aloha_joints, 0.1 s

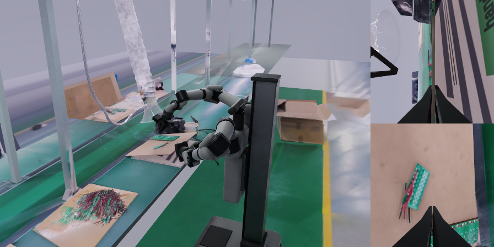R joints -94 32 -58 -109 48 75 -36, 480 33 133, 34 21 -92, 93 -20 30, 1. L joints -76 97 -105 -150 -27 6 20, 351 78 70, 74 -64 -18, -23 1 -97, 3. Torso joints 306. Base. Camera -373 1592 830, 38 -86 -34, -91 -41 0
[-1.320, 1.695, -1.831, -2.611, -0.464, 0.101, 0.342, 0.03, -1.644, 0.551, -1.020, -1.907, 0.835, 1.302, -0.630, 0.01, 0.306, 0.000, 0.000, 0.000]

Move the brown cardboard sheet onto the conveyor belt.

[-1.329, 1.732, -1.762, -2.611, -0.438, 0.065, 0.341, 0.00, -1.758, 0.651, -1.055, -1.954, 0.778, 1.234, -0.804, 0.04, 0.292, 0.000, 0.000, 0.000]
